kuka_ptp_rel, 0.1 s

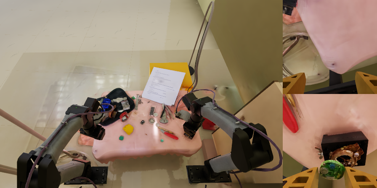R joints 18 85 54 -64 0 -27, 208 -240 71, -7 -2 -100, 71 -70 -4, 26. L joints -13 71 51 -70 0 6, 178 270 101, 0 1 -100, -33 -95 0, 55. Camera -114 20 894, 57 1 -82, -1 -100 -1

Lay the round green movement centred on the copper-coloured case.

R: PTP_REL {A1 -0.62, A2 0.05, A3 -0.12, A4 0.20, A5 -0.11, A6 -0.83}
R: GRIP(20.3)
L: GRIP(54.9)
